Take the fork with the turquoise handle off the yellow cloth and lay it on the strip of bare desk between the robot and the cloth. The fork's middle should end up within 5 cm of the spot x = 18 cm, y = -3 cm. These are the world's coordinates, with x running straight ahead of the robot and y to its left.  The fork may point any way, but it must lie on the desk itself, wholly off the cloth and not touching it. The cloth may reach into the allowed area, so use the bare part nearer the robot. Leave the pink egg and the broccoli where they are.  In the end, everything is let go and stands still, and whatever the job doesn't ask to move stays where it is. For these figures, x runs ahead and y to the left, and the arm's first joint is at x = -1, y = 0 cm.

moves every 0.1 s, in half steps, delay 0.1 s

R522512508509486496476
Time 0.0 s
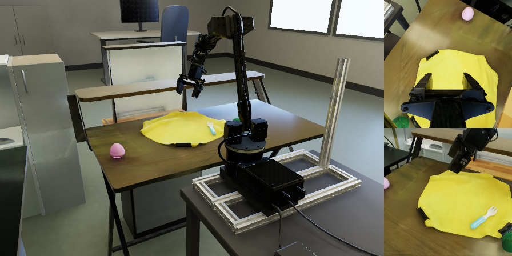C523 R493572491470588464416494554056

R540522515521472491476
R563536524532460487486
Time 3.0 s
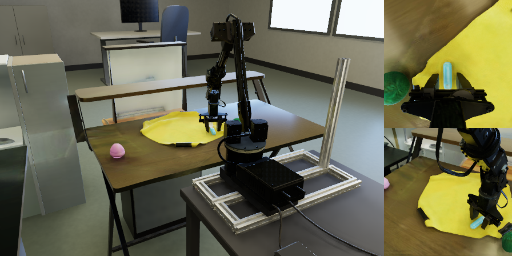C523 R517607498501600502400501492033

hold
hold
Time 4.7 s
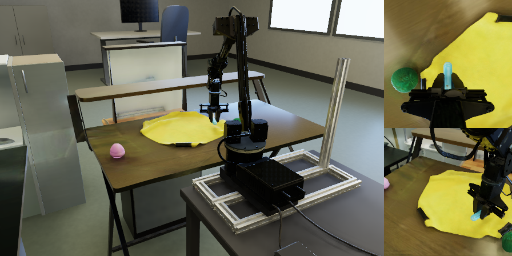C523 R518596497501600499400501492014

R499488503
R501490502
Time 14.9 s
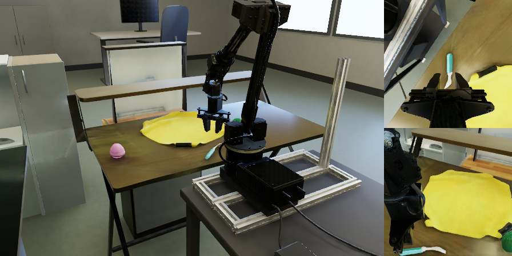C523 R513588453501600498410502544027

R499490506
R499492506
R500492507
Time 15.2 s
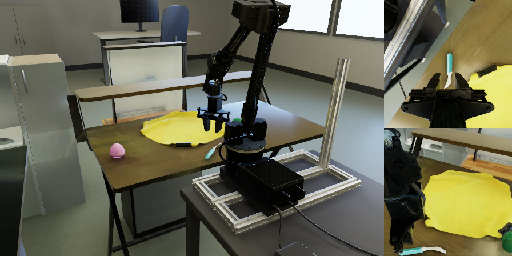C523 R513588453501600498410502544027

R500494504
R501496502
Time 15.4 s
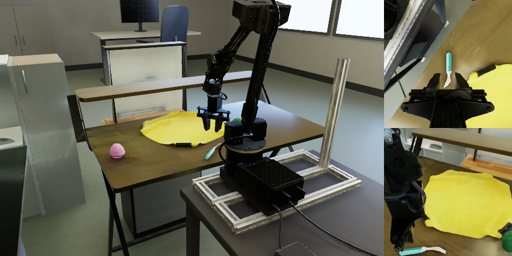C523 R513587454501600499410501544027

hold
hold
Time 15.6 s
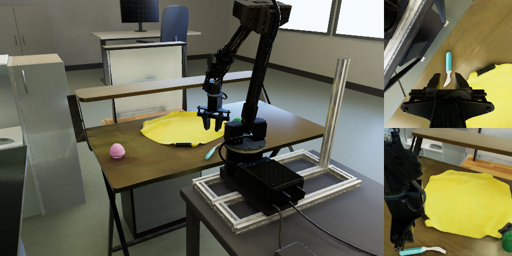C523 R513587454501600499410501544027

hold
hold
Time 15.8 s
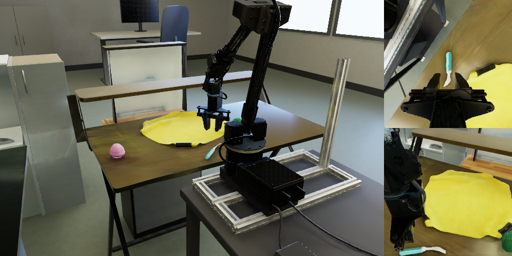C523 R513587454501600499410501544027

hold
hold
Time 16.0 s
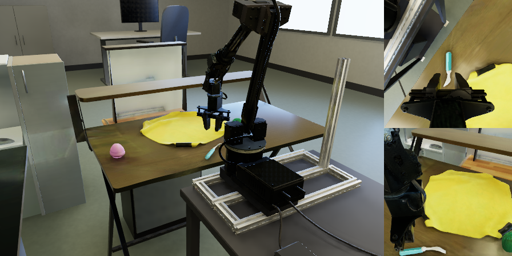C523 R513587454501600499410501544027

hold
hold
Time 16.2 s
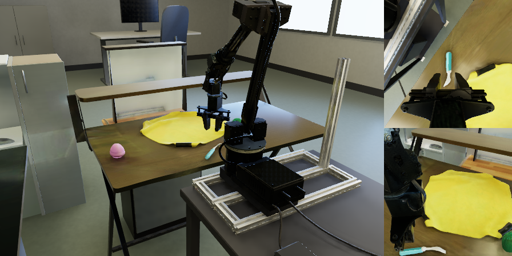C523 R513587454501600499410501544027

hold
hold
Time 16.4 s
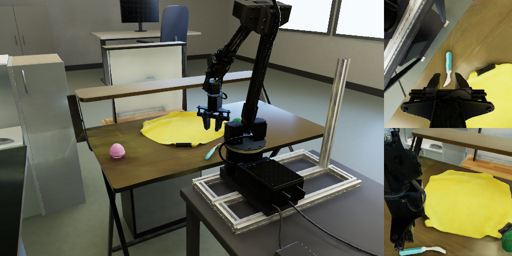C523 R513587454501600499410501544027

hold
hold
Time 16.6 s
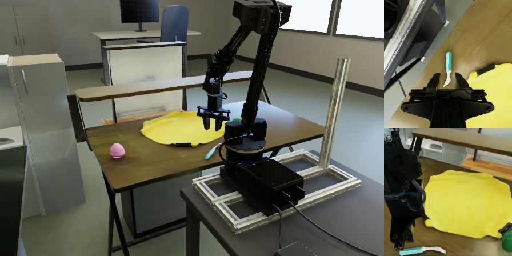C523 R513587454501600499410501544027

hold
hold
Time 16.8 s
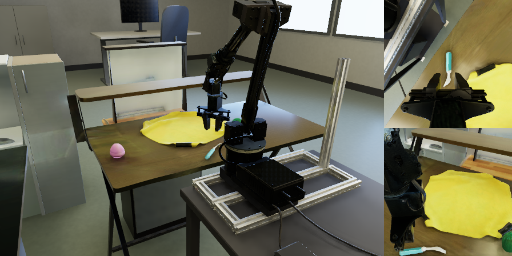C523 R513587454501600499410501544027

done
